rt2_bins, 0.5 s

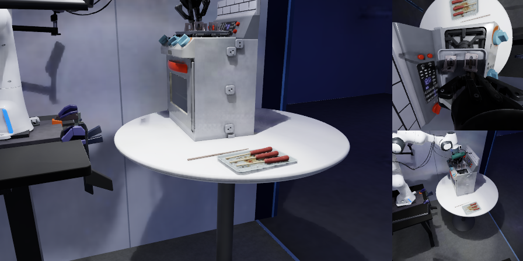R 651 -4 403, 19 -3 -98, -97 16 -19, 13. Camera 134 -1094 367, 41 86 -29, 90 -43 0

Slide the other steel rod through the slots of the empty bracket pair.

0 120 78 165 151 133 89 198
